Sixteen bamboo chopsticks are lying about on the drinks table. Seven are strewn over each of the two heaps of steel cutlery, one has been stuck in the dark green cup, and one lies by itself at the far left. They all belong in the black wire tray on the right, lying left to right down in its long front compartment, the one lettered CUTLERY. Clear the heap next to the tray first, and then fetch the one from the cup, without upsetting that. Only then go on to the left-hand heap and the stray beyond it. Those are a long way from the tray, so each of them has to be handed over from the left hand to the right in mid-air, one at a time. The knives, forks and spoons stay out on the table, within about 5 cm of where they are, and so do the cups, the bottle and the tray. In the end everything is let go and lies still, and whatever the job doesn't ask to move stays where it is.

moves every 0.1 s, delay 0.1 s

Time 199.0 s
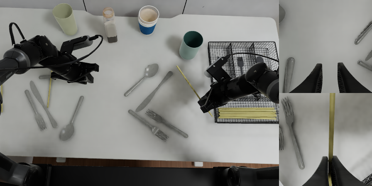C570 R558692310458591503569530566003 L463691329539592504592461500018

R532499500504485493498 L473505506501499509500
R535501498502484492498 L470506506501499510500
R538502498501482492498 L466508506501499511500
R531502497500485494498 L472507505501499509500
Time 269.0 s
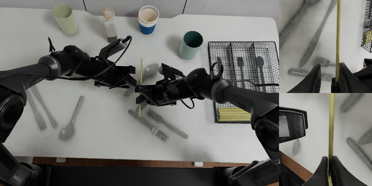C570 R506688310434575505575566498003 L500684323569572502572431500021

R540500497511487494498 L479483495
R542501497512484493498 L476480495
R533501496510487494498 L480484496
R535501496510486494498 L480484496
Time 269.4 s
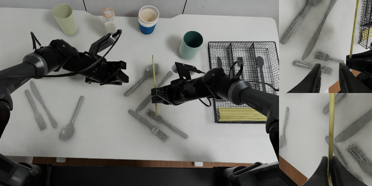C570 R519688311438578507578561513003 L494678324569572502572431500021

R539501496511485493498 L479482496
R533501496509487494498 L483484497
R535502495509485493498 L489490498
R539502495509484492498 L495496499
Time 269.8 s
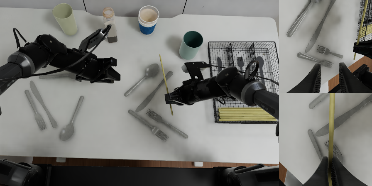C570 R530689311443581508579553530003 L488673323569572501572431500021

R533502495508487493498 L497499499
R536502495508486492498 L498499500
R539502495508484491498 L498499500
R533502495506486493498 L498499500
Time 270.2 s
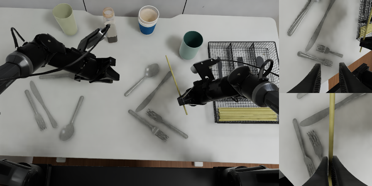C570 R540689311448585508578543545003 L488672323569572500572431500021

R536502495506485492498
R540501497507483491498
R533499498506486492498
R535499499506484491498
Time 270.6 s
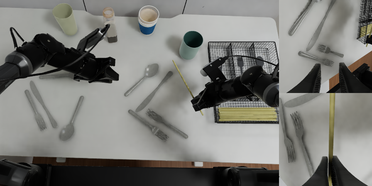C570 R552690310454589506573533560003 L487672323569573501573431500021

R539499499506483490498
R533499499505486492498
R536500499504484491498
R540500499503482490498
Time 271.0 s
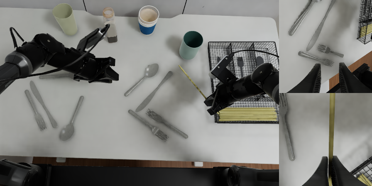C570 R562691310462592505565523572003 L487672323569573501573431500021

R532500499502486492498
R535502497501484491498
R539503496500481490498
R531502497499485493498
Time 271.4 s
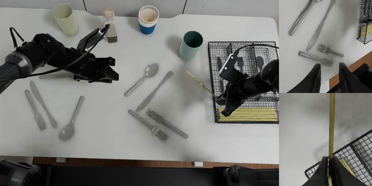C570 R573690311469595503554514583003 L487672323569573501573431500021

R534503496498484492498
R538503496497482491498
R545503496496478490498
R548503495495477489498
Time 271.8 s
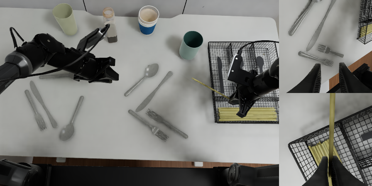C570 R583691311478598499539510592003 L487672323569573501573431500021

R547504495493476490498
R546504494492477490498
R546506494491477491498
R547507493489477492498
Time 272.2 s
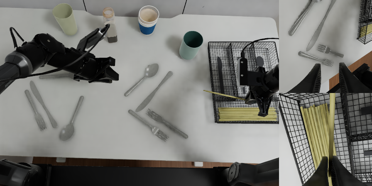C570 R597692311490599489515512598003 L487672323569573501573431500021

R545515491490484495498
R542521489491492497498
R539524488492498498498
R528531489495499499498
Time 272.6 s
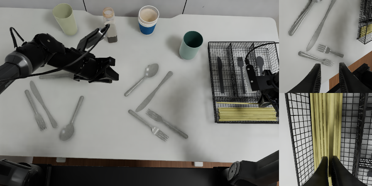C570 R610697308496598479501521598003 L487672323569573501573431500021

R517537488497499499498
R509532489
R505520490
R504509492
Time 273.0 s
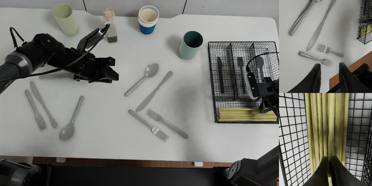C570 R615707306496597477501523597003 L487672323569573501573431500021

R504504493
R503503493
R503503492
R503502493
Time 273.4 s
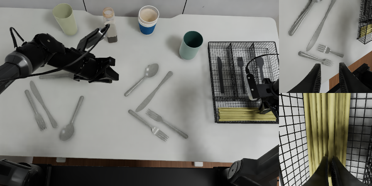C570 R615709306497597477500523597003 L487672323569573501573431500021

R502501496499500499514
R501500499500500500512
R500485503500500500507
R500472506
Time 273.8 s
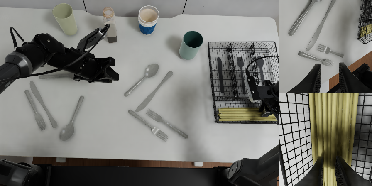C570 R616709304497597475500525597014 L487672323569573501573431500021

R500469507
R499467509
R498470509
R498471509
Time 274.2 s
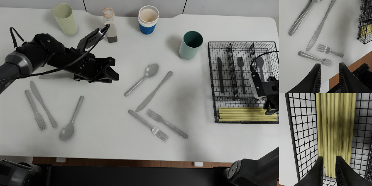C570 R617701305498597474501526597014 L487672323569573501573431500021

R497475509
R496478508
R495481508
R495483508
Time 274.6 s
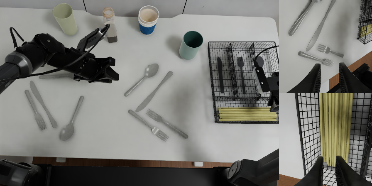C570 R617696306498596474501526596014 L487672323569573501573431500021

R496483508
R496484507
R496484507
R496486507
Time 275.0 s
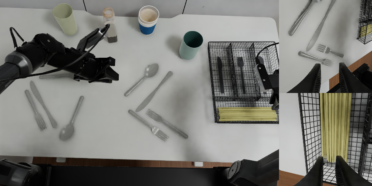C570 R617693307498596473501527596014 L487672323569573501573431500021

R496489506
R495491506
R495492506
R496492506
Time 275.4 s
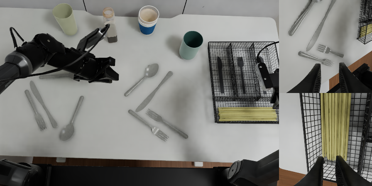C570 R617691307498596473501527596014 L487672323569573501573431500021

R496492505
R497494504
R498496503
R499498501
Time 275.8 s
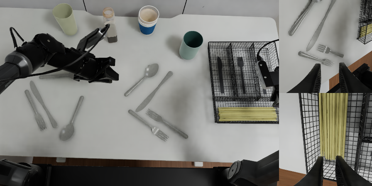C570 R617690308498597475500525597014 L487672323569573501573431500021

hold
hold
hold
hold
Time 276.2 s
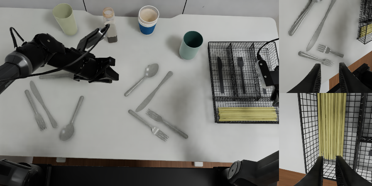C570 R616689309498597476500524597014 L487672323569573501573431500021

hold
hold
hold
hold
